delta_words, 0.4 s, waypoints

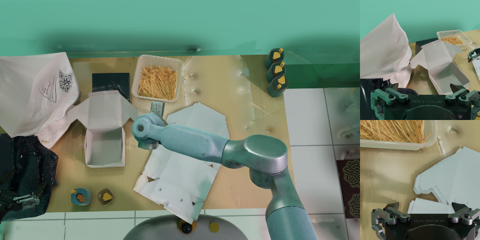R -39 1198 330, 18 95 26, 98 -15 -16, 104. L -447 956 121, 26 60 75, 94 2 -34, 104. Camera 1208, 0 96 29, 100 0 0

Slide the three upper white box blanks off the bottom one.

R right 2 away 5 tipaway 1
